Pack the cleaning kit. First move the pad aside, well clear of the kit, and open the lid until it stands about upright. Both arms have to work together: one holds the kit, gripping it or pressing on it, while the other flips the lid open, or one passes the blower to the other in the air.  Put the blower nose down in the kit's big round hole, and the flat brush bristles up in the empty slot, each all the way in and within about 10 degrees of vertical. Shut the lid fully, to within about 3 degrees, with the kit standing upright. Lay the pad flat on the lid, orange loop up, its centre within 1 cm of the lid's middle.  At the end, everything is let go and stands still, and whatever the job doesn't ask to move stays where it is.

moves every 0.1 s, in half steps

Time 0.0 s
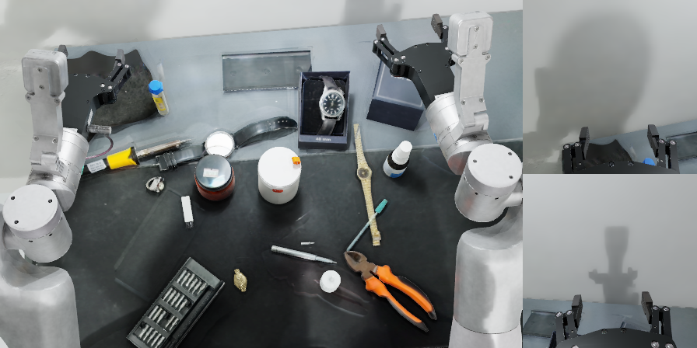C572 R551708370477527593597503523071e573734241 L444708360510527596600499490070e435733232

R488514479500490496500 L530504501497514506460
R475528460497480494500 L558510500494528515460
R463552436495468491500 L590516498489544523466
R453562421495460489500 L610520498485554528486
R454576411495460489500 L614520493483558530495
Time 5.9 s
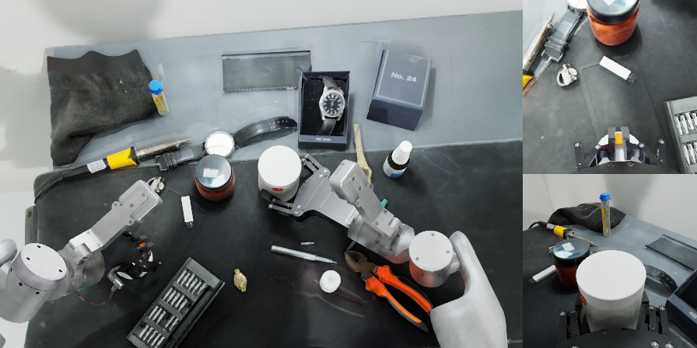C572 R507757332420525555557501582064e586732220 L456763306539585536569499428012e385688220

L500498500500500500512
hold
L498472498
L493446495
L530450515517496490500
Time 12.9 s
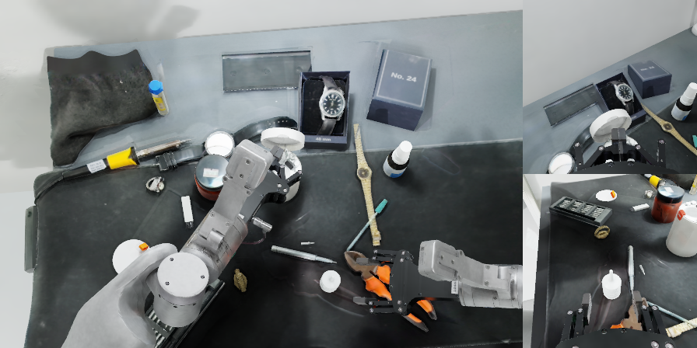C572 R536753290411545510512501599049e620706209 L507730333546539580587499450000e418726232

R469532508e498512520
R465526508e496512521
R460522506
R457518509
R459514509
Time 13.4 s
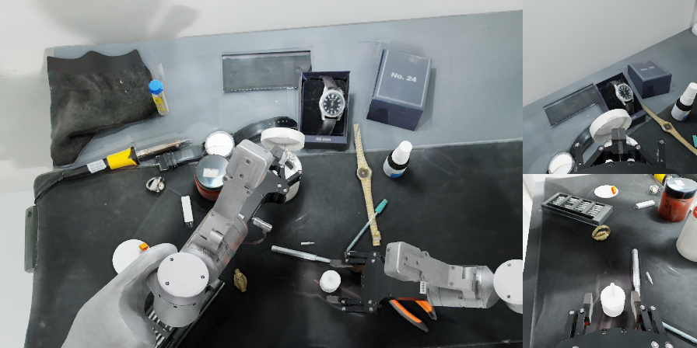C572 R527760291411545510512502599047e617710213 L507730333546539580587499450000e418726232

R475506507
R491500505
hold
hold
hold
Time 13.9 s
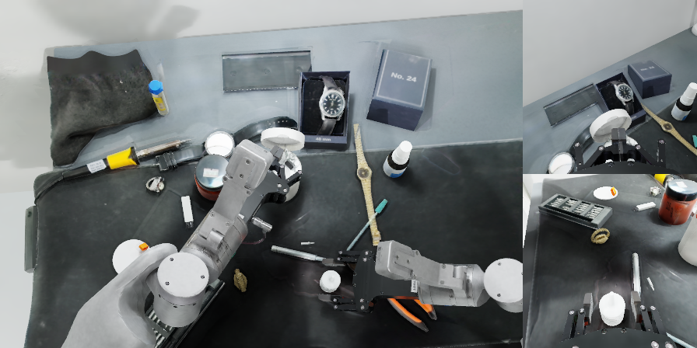C572 R525761292411545510512501599047e616712213 L507730333546539580587499450000e418726232

R496498500500500500468 L506482499495508489540
R496498500500500500468 L514464498489518477540
R496498500502500500478 L521452490479526470538
R496498500502500500494 L530454479468532469518
R496498500500500500494 L535458474467534472506
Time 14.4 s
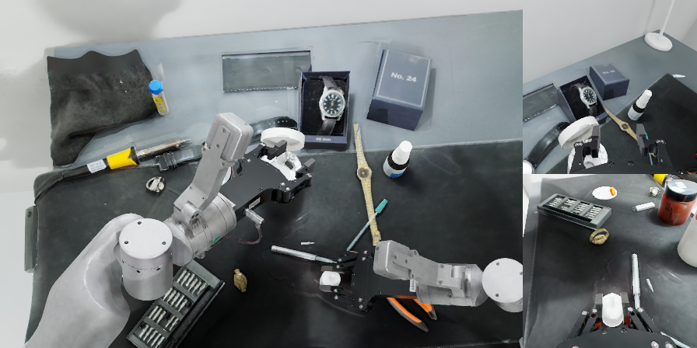C572 R525761292411545511512501599021e616712214 L513723329568540562573473437044e416724235

R494498499500500500494 L539466470463534476500
R496468502502500500504 L531476474470528483500
R498442504 L524480483478520486500
R500442534523490487500 L513490491489510493500e485480524
R499456561544482477500 L504494500e474476517
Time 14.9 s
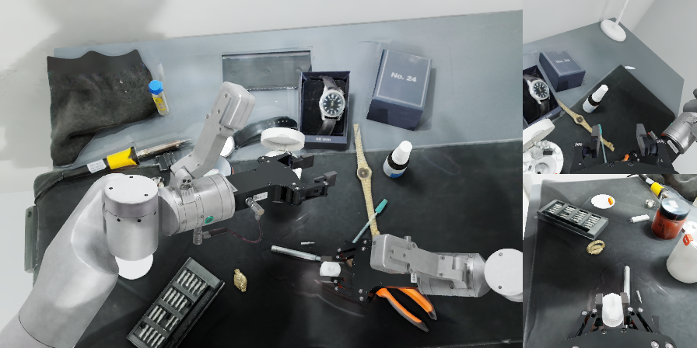C572 R524752296414549512508490599021e618711217 L520717322585539535552447433044e417721243

R497456579557480474500 L498504502
R497460579561480473500
R498464571562480475500
R497466561562480475500 Le481482508
R499470548562480475500 Le479480508
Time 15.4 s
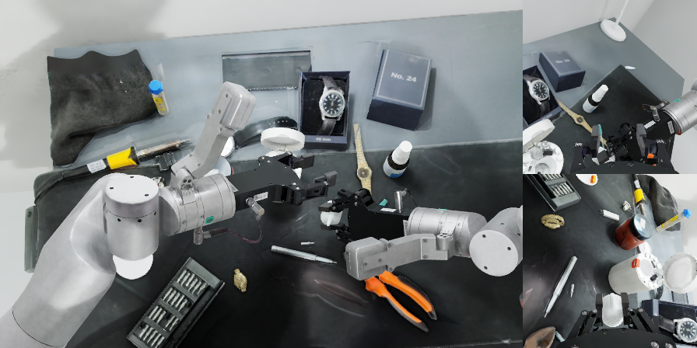C572 R524744314424559528483441579021e620709229 L520717322585540535552448433044e414719245

R500472540562478477500 L496502502
R502476534562480477500
R501478528562480477500
R502482518560480479500
R504486514560480479500 Le483484506
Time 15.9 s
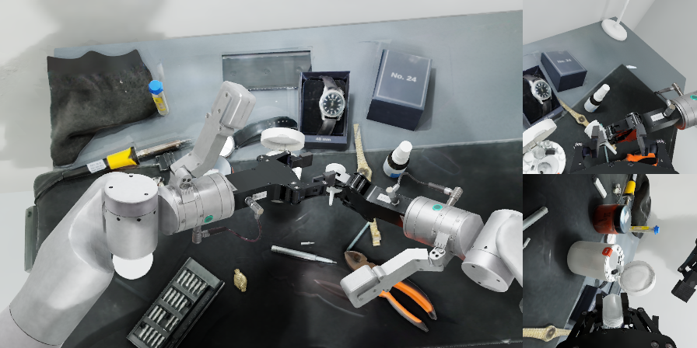C572 R525738323429551548457414528021e623706229 L520717322585540535552448433044e413717245

R505488508558480479500 Le483482506
R505486506558480479500
R506488503560480479500
R506490501560480479500
R508492499558482479500
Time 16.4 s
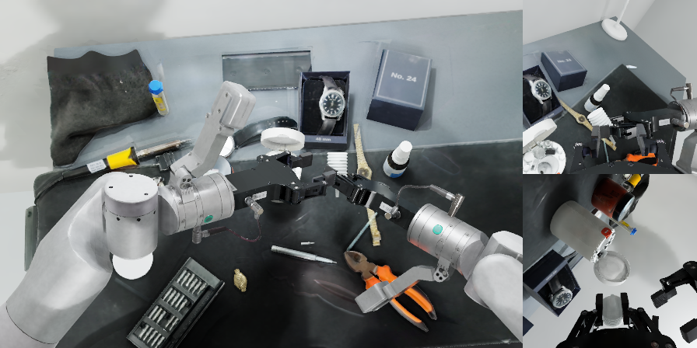C572 R526732326427533560441425470021e626702225 L520717322585540535552448433044e411716246

R510494497558482479500
R509496495558482479500
R509496495558482479500
R508496495558480479500 Le490490503
R510496497558482479500 Le490490503
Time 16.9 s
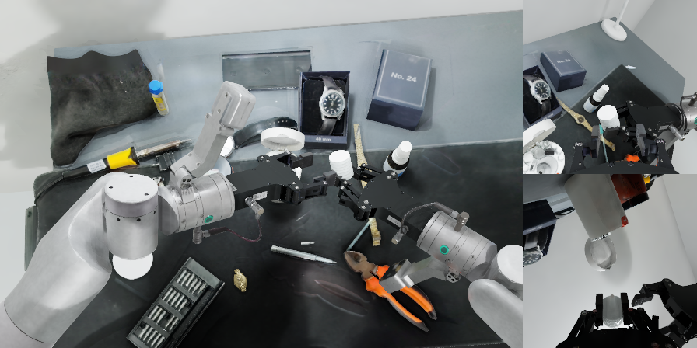C572 R528729325421513559440466427021e627698224 L520717322585540535552448433044e410715246

R508494499545486485500
R506494499533490488500
R504496502519494494500
hold
hold
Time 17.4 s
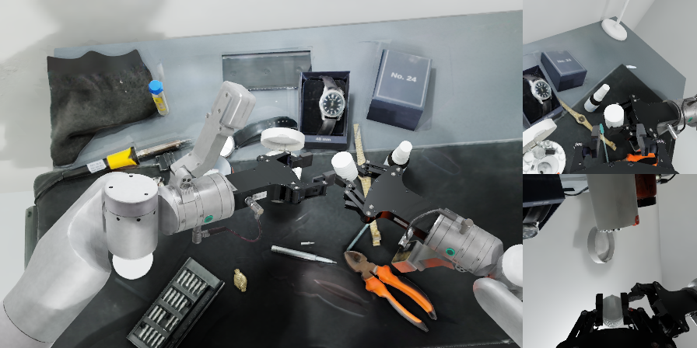C572 R529729325418507556443486419021e627699225 L520717322585540535552448433044e410714247

hold
hold
L515508510
L530516521
L536516520
L534514516
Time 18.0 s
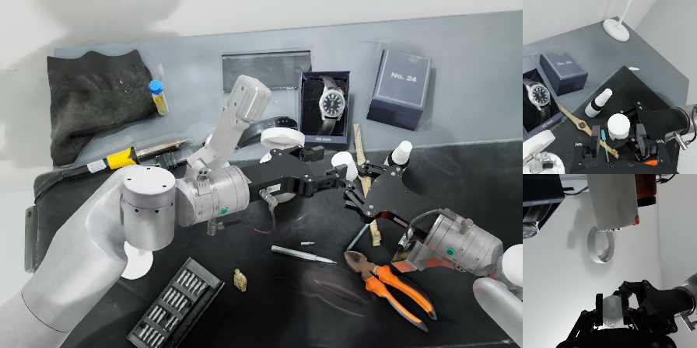C572 R529728325418507556443486419021e627699225 L525720326585540535553448433044e414716250

L532512513
L529512511
L517506506
L506500501
hold
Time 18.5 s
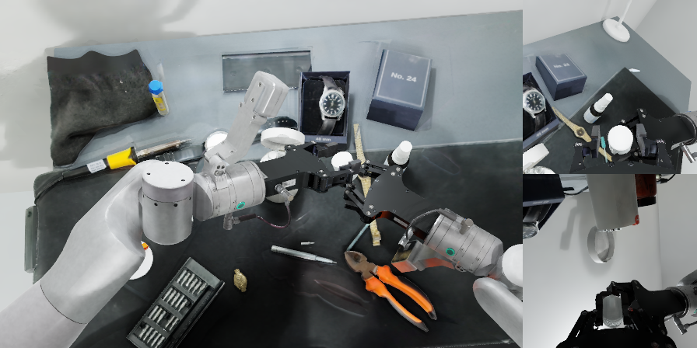C572 R529728325418507556443486419021e627699225 L529722328585540535553448433044e418717252

hold
L504498498500500500469
L506498497500500500469
L504498498500500500478
L502500498500500500494
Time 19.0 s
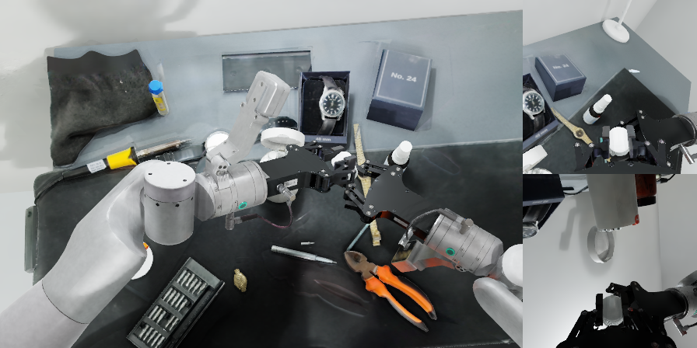C572 R529728325418507556443486419021e627699225 L530722328585540535553448433020e418717253

L502500498500500500494
L500500498500500500494
R500500500498500500530 L500500498500500500504
R500500500498500500530
R500500500500500500522
R502498500500500500506
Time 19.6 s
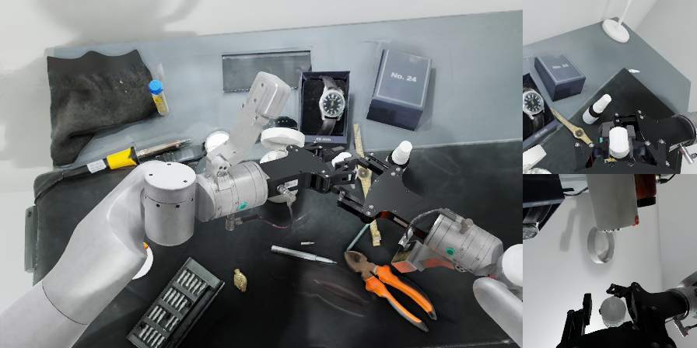C572 R529729325418507556443486419049e628697225 L530722328585540535553448433020e418717252

R526496481
R552494464
R549504454479498510500 L468508498511496513500
R535508456458496521500 L437514493525494525500
R509504471447494528500 L402524489536492538500
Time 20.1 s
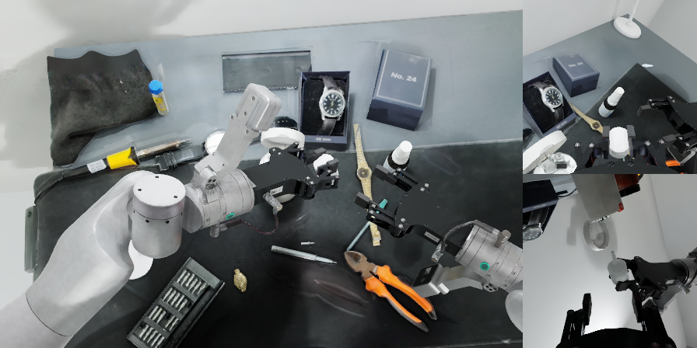C572 R538726318417506555447464423049e633685224 L521724327578545543560464429020e412714249

R488504483441492531500 L384530485545492545500
R479496492443494534500 L398526485539492540500
R478490498445496534500 L424522484527494529500
R478490500444496536500 L461512492514498515500
R480488500444496536500 L487508495
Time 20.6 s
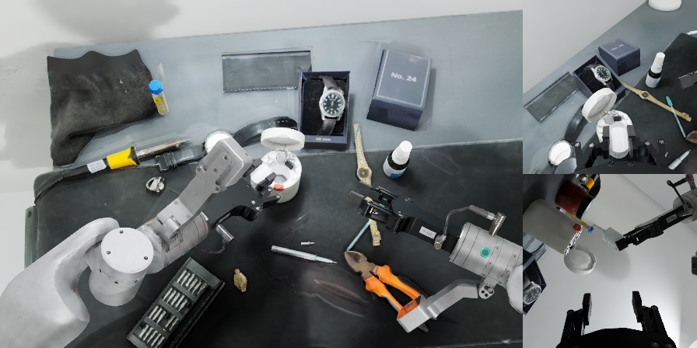C572 R533726316412507546470416455049e632687225 L502729325563550559569499428020e398706238

R480490502446496536500 Le506508497
R480492502445496534500 Le506508497
R480490502444496536500
R480490500444496536500
R480492500443496534500
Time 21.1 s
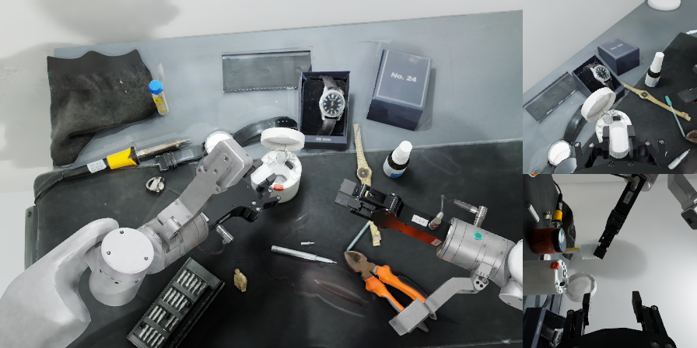C572 R528724315409500541503400506049e630694227 L502729325563550559569499427020e398706238

R478492498443494534500
R478492498444494536500
R480492500446496536500
R480494498445496534500
R477494496443494534500
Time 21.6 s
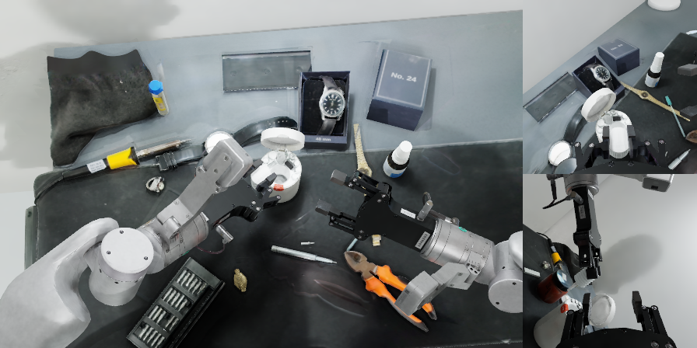C572 R523722315409491540532423555049e627699229 L502729325563550559569499427020e398707238

R477494496445494534500
R480494498445496534500
R484496498457496527500
R486496498468496520500
R492496499485498510500
